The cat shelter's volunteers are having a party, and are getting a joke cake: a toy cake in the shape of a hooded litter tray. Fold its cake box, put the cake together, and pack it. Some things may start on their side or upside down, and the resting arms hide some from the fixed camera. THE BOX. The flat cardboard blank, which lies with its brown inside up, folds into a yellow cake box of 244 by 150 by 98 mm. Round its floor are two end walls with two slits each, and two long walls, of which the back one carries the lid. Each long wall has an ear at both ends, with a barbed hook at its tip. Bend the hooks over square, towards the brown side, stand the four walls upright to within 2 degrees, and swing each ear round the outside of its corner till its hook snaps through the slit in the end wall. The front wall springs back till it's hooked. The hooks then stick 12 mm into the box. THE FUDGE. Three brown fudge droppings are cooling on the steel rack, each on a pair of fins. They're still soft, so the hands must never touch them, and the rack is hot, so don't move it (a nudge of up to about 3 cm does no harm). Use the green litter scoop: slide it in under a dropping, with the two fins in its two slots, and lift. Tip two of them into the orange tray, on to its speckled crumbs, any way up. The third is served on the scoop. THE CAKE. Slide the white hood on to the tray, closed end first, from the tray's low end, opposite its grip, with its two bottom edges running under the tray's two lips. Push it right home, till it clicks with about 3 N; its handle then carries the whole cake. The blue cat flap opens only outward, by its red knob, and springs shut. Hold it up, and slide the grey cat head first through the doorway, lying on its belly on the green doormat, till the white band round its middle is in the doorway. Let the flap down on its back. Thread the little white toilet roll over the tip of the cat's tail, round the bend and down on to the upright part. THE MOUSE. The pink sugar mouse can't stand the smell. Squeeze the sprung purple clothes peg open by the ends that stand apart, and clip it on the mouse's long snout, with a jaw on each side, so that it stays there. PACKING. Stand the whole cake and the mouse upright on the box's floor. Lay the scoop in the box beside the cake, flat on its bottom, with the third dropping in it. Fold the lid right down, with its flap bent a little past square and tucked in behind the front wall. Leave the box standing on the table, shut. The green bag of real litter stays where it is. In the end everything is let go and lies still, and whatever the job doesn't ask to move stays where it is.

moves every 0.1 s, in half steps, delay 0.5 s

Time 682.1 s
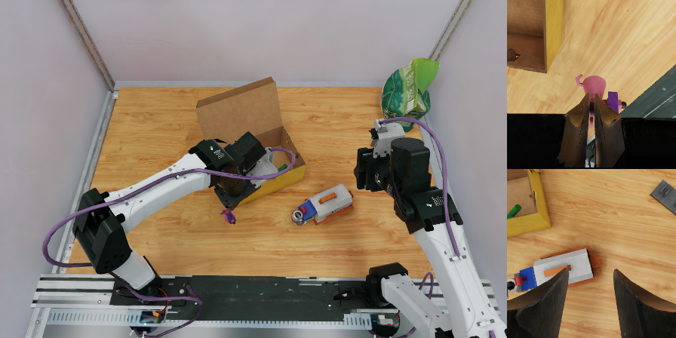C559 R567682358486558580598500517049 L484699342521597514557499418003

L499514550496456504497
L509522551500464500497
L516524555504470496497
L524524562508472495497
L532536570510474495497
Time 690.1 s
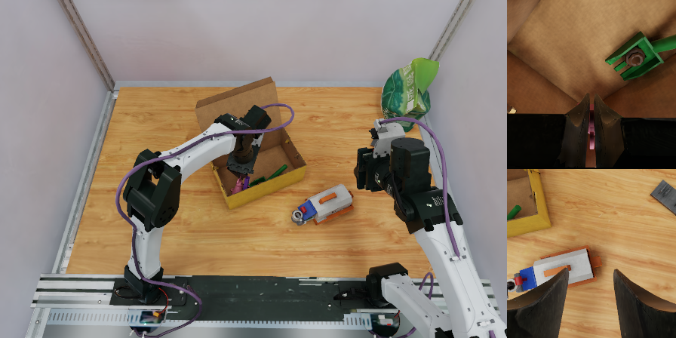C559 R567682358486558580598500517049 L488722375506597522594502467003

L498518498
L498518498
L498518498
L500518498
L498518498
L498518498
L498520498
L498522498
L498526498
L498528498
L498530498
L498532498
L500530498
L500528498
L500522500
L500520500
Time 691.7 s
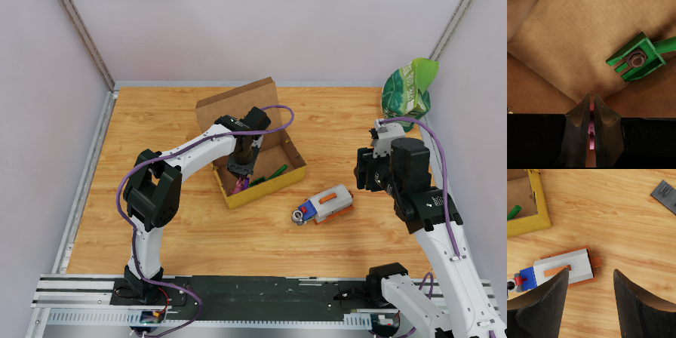C559 R567682358486558580598500517049 L488723374506597522594502467003

L500518498500500504514
L498518498498500504511
L498518498498500504510
L498516498
L498516498
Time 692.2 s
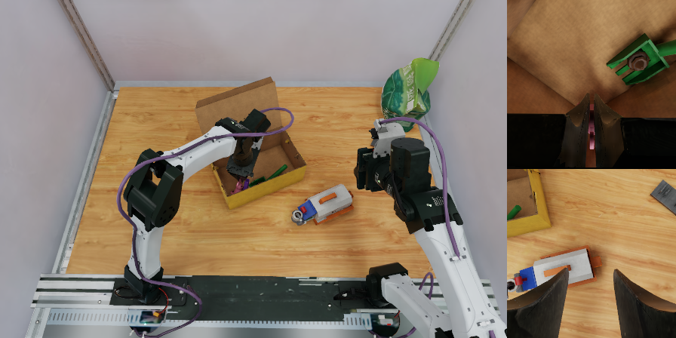C559 R567682358486558580598500517049 L488725374506597522594502467003

L498516498
L498516498
L498516498
L498514498
L500508498
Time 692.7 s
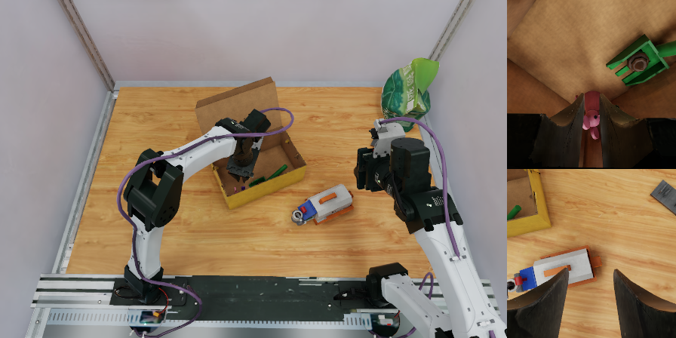C559 R567682358486558580598500517049 L488725374506597522595502467014

hold
hold
hold
L502496500
L502490500
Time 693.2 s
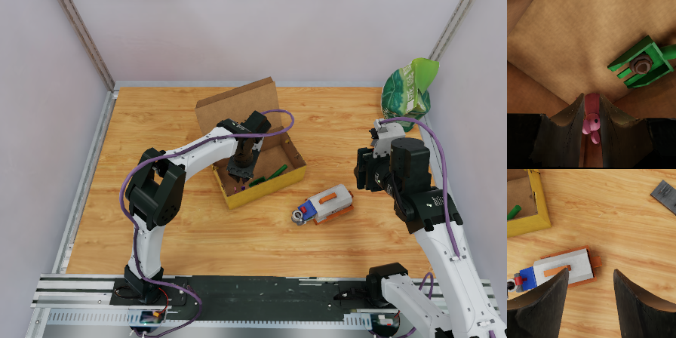C559 R567682358486558580598500517049 L488727374505598521594502467014

L502476502
L504462502
L504440502
L504424504
L498418494508502499531
L491416481514502497531
L484420465524502494538
L483408455537502486516
L488412465541502485511
L499422484539502482500
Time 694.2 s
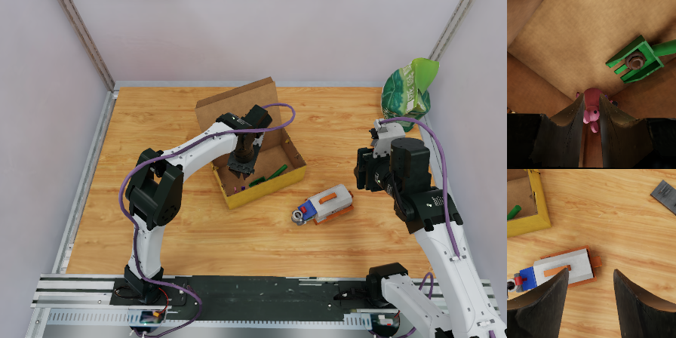C559 R567682358486558580598500517049 L489720376505597523595502468021

L508446507529500486500
L505470510519498491500
L503480510512498493500
L504480506510498495500
L504478504508500495500
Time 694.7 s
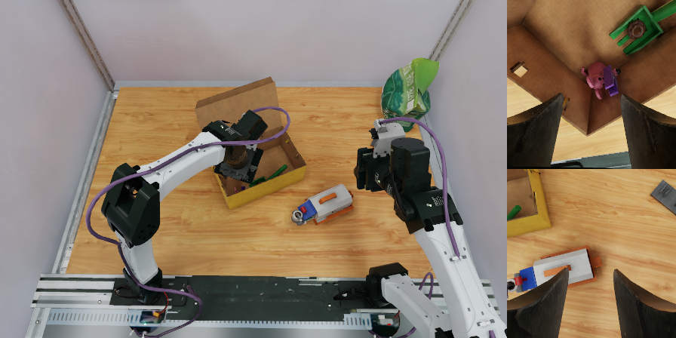C559 R567682358486558580598500517049 L486710367509593536594504466059

L504474504508500495500
L506474504508500495500
L506474504508500495500
L504474504508500495500
L506474504509500493500
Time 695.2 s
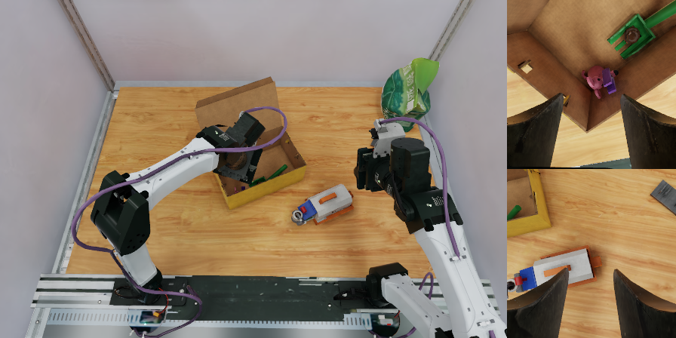C559 R567682358486558580598500517049 L486709368510591540594505467059

L506474504509502493500
L506474502508502495500
L504474502506502494500
L504476502506502494500
L504476502506502494500
R500492500496502502500 L504474502506502494500
R500484500492504505500 L504474502506502494500
R502472502481510511500 L504476500506502494500
R504466504471516516500 L504474500506502494500
R504482502461520521500 L504474502506502494500
R502500494452520525500 L504474502506502494500
R501520486448522527494 L504476502506502494500
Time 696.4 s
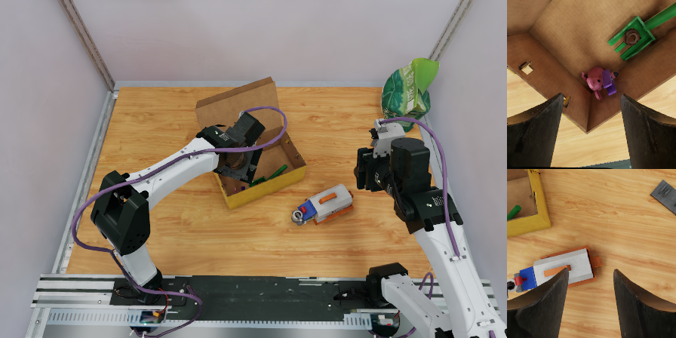C559 R567682358486558580598500517049 L486709369510591540594505467059

R497526482448524529494 L504474502506502494500
R495528480450526529494 L516470497509506493495
R495528480452526529500 L530464494511512491495
R495530482454528529500 L557458486513522487490
R495530484456528527500 L581450481515532483494
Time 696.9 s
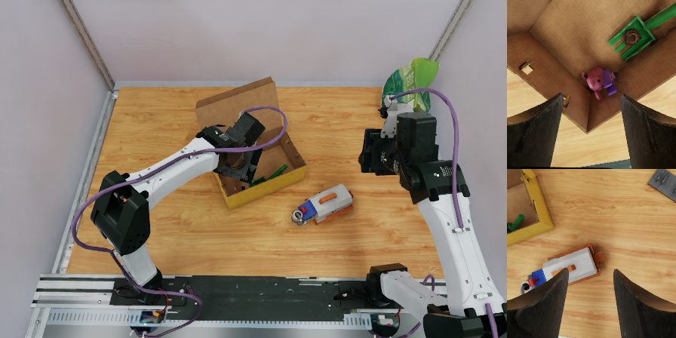C559 R570676362489569571599509506048 L486709369510591540594505467059

R491522483465522522500 L577450487515530483500
R491520485467522522500 L587448488517534479494
R493522486467522520500 L595448490518536477494
R495520488469522520500 L593450492518536477495
R495526488467522520495 L603454487518540475494
